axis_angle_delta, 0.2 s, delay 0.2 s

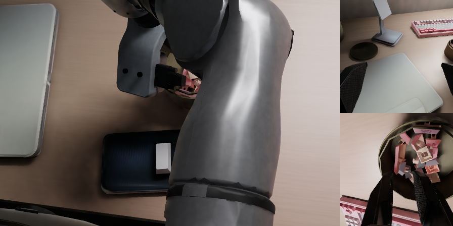R 289 -53 71, -4 -30 -95, 25 92 -30, 20. L 169 279 190, 90 -36 -26, -36 -93 3, 82. Camera 20 -212 708, 28 27 -92, 17 -96 -23

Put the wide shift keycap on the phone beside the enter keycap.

right position: -0.3 -0.5 -1.5; rotation: 0.18 0.96 -0.21 0.5; gripper: 1.9
left position: 0.0 0.0 0.0; rotation: 0.32 -0.28 -0.90 0.1
